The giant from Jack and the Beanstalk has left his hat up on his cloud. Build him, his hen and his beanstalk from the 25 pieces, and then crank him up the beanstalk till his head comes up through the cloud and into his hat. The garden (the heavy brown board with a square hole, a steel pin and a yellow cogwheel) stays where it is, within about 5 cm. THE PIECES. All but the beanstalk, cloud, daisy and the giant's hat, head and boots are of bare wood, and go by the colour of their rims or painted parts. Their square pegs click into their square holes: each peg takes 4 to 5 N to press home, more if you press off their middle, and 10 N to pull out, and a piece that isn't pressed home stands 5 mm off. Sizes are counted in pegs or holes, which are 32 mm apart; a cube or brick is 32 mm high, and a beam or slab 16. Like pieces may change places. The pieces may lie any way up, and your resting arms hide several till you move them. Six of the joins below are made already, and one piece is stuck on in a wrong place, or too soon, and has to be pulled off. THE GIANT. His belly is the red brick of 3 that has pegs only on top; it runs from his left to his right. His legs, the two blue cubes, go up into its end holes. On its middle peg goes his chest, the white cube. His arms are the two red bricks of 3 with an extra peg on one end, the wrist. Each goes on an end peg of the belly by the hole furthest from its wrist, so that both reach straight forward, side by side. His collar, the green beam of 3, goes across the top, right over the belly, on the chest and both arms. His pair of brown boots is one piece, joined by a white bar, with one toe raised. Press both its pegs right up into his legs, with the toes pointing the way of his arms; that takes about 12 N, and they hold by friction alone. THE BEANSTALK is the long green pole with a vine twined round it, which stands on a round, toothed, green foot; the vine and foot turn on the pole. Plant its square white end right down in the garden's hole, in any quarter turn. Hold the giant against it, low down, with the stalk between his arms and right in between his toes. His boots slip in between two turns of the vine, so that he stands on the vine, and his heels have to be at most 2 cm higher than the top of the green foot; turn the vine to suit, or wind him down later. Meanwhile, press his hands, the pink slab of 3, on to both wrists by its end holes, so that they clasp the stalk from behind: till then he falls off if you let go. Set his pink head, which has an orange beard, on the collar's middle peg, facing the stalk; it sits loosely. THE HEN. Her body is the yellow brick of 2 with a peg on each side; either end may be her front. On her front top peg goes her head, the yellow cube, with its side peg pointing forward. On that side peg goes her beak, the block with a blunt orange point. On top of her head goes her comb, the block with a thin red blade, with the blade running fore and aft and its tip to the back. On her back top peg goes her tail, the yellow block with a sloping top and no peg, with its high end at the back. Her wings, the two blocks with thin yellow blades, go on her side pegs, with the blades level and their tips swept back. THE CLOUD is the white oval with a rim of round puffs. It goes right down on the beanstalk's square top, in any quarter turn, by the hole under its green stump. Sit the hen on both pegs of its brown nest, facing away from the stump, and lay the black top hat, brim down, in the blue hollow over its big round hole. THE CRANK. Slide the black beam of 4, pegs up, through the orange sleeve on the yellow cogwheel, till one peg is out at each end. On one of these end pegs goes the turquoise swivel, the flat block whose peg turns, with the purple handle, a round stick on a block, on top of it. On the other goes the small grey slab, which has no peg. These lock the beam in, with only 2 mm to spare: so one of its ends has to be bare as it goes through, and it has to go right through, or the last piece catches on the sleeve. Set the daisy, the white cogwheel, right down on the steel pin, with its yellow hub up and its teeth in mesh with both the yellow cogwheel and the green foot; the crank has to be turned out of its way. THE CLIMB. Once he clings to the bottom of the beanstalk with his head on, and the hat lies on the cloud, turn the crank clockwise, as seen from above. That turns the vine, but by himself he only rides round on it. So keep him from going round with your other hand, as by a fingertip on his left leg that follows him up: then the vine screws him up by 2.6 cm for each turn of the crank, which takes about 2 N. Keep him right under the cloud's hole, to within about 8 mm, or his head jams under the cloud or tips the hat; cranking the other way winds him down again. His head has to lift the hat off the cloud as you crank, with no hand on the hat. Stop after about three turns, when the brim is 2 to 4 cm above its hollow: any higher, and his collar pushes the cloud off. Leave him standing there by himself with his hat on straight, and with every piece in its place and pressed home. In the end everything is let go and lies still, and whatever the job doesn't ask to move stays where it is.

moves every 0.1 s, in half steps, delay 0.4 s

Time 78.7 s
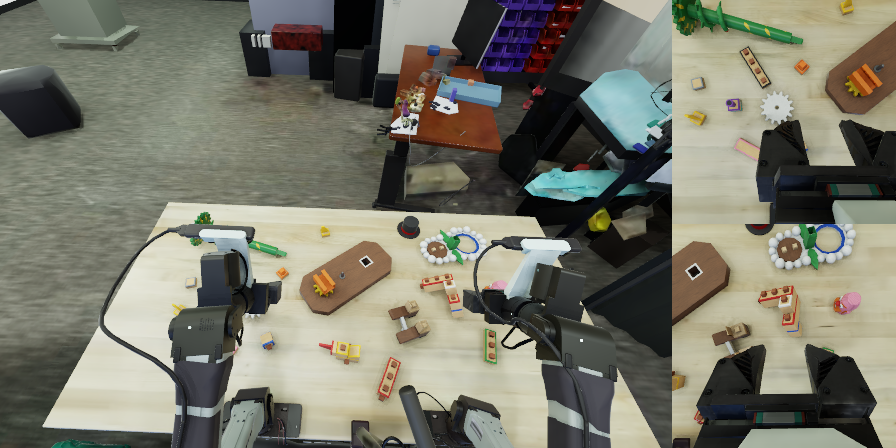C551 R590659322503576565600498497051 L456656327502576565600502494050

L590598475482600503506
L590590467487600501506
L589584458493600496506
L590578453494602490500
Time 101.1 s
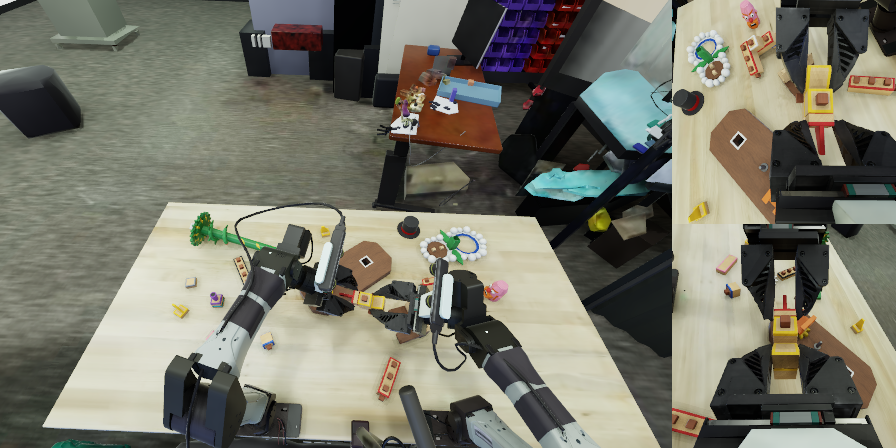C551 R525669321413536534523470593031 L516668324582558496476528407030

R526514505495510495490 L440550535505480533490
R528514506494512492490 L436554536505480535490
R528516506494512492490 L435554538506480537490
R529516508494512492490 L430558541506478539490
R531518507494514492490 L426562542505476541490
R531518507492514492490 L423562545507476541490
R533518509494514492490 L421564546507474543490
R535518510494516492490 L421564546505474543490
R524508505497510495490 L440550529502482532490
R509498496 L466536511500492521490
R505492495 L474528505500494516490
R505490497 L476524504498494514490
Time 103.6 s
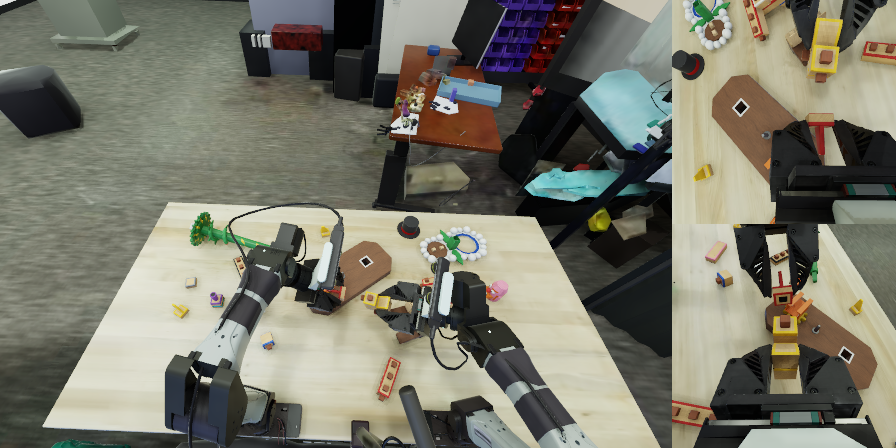C551 R529673323417541538529474592031 L507674330572569506481528406031

R502494501 L485514500498496508490
R500496500 L485514500498496508490
R500494500 L485514500500498506490
R500494500 L485514500500498506490
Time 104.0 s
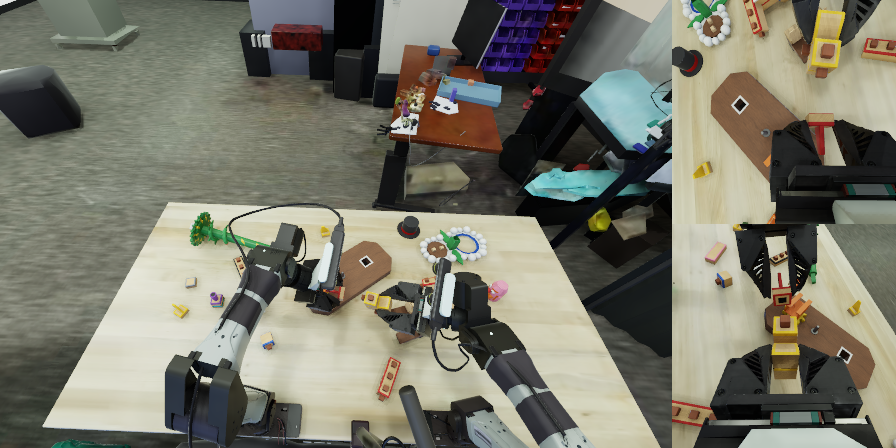C551 R529672323417541539530473592031 L507674330571570506481527406031

R500494500 L487514501498498506490
R498494499 L490512499498498506490
R498494499 L490512499498498506490
R498494499 L490512499
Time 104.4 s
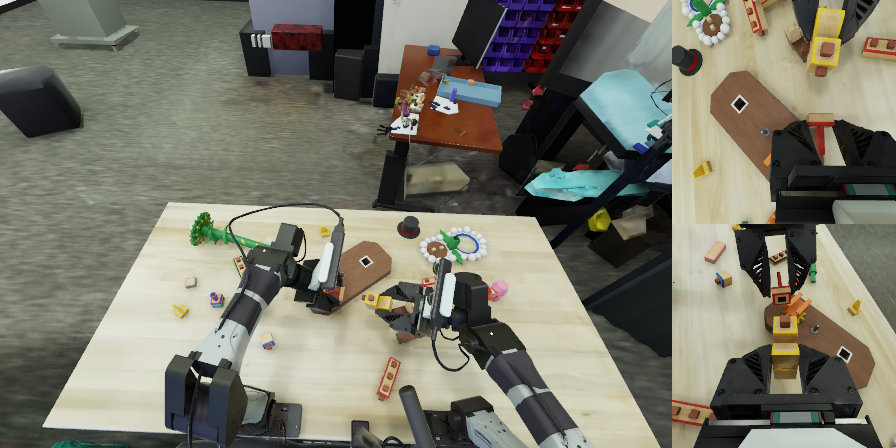C551 R530672323417541539530473592031 L507675330570571506481527406031

R498494499 L490512499
R498494499 L490512499
R493510509501504498490 L491508502494492507490
R489524516497508495490 L491506504490484507490
R501532579507546491490 L463522513473454523490
R515532639518580488490 L436538520458424540490
R504534642518590497490 L425536523455408543490
R492526624514588508490 L427530523455404541490
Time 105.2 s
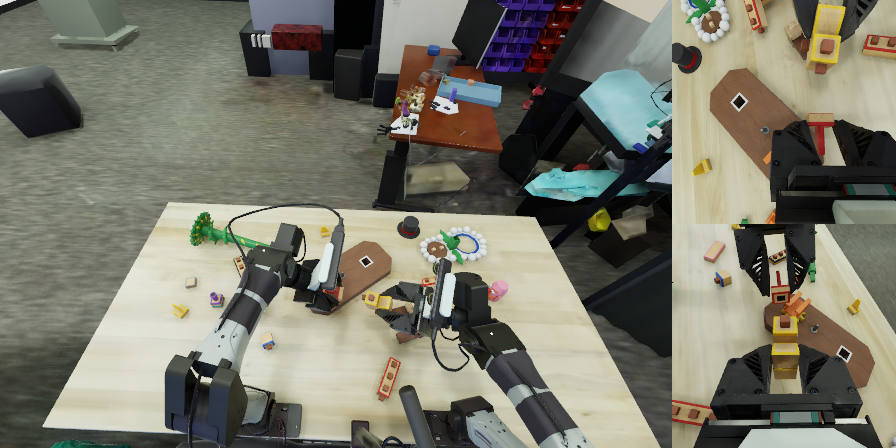C551 R530672323418541539530473591031 L506675330569572506481526405030

R482508586516580525490 L431522522461402535490
R478492564517576536490 L434516521466402532490
R480478542519574549490 L430510520473398530490
R483468531519572557490 L430506520477396529490
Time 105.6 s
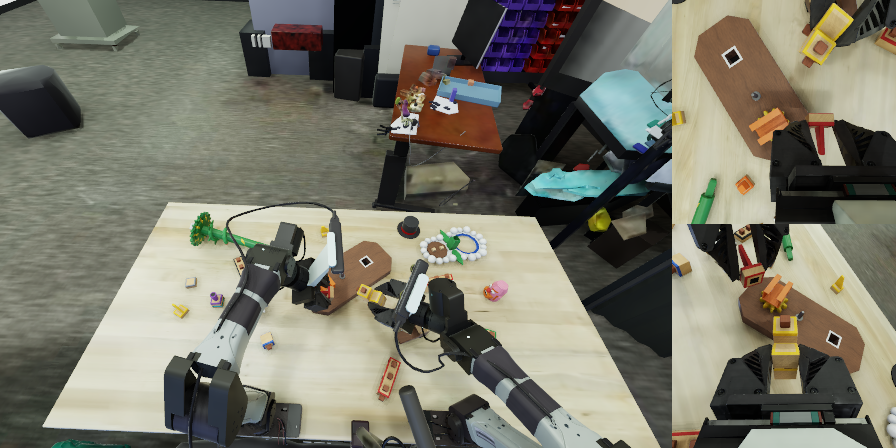C551 R526683333433547557548468582031 L498679332554583512509509401030

R484460506519564566490 L432500520482396526490
R484456489517558573490 L432494520489398524490
R473458470515540573490 L445490520493406519490
R466466459509524571490 L454488516496416513490
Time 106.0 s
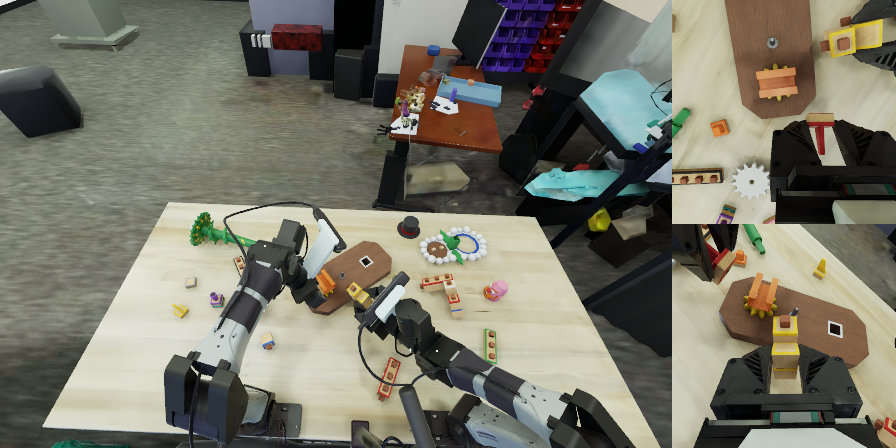C551 R519691336448542574570471565031 L490681334534592517552497414031

R477490471505516555490 L471488515498434508490
R489512487503514540490 L480490513501450504490
R503528503501514525490 L487492511501468504490
R509538507502512515490 L492494508503482505490
